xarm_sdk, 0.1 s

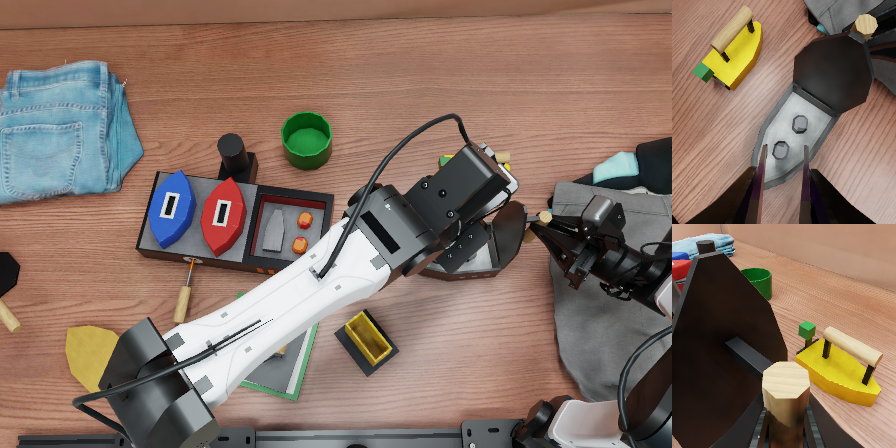R 295 -269 134, 64 73 -23, 75 -66 1, 17. L 276 -133 208, 35 -44 -83, -79 -61 0, 28. Camera 25 31 893, 34 -1 -94, -3 -100 0
right.set_servo_cartesian([295.2, -268.8, 134.3, 177.9, -76.9, 50.9])
right.set_gripper_position(157)
left.set_servo_cartesian([275.8, -133.4, 207.5, -179.8, -34.1, -52.3])
left.set_gripper_position(252)

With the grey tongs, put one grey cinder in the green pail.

right.set_servo_cartesian([295.3, -268.9, 134.3, 177.8, -77.0, 51.1])
right.set_gripper_position(0)
left.set_servo_cartesian([279.4, -126.6, 186.4, -179.1, -32.2, -53.2])
left.set_gripper_position(238)
